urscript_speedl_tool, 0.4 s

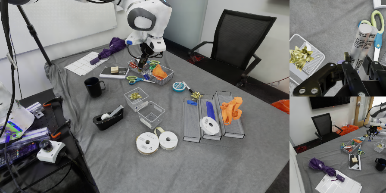R -47 456 730, -35 93 12, 30 -1 96, 26. Camera 624, -4 68 74, 100 5 0

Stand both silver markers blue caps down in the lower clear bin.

speedl(in_tool([-0.048, -0.106, -0.036, -0.09, 0.09, 0.23]), a=5)
rq_move(255)
